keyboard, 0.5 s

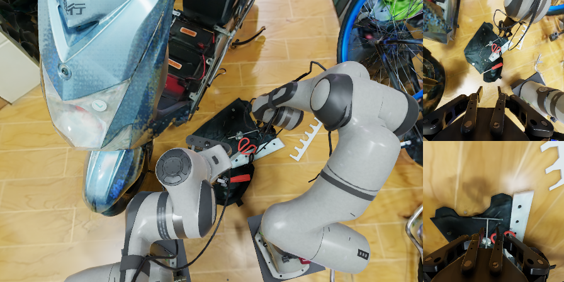R 232 1139 438, -23 97 -10, 39 0 -92, 34. L 1 791 138, 22 97 12, 94 -17 -30, 40. Camera 1212, 0 95 31, 100 0 0

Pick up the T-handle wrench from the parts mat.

R> a15 f4 w2 e1 x1 L> x1
